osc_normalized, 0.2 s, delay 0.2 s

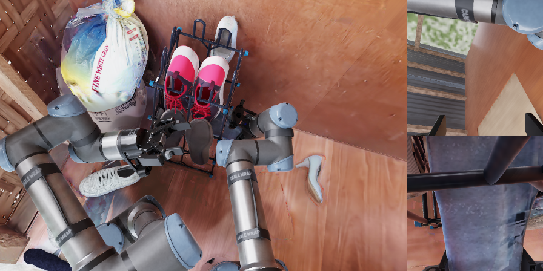R 490 -107 266, 13 30 -95, 99 -8 11, 71. L 272 38 611, 24 -88 42, 93 8 -36, 87. Camera 3 -14 1227, 42 2 -91, 28 -95 11

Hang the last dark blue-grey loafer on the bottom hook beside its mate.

[-0.001, 0.025, -0.062, 0.103, 0.019, 0.011, 0.32, 0.000, 0.000, 0.000, 0.000, 0.000, 0.000, -1.00]
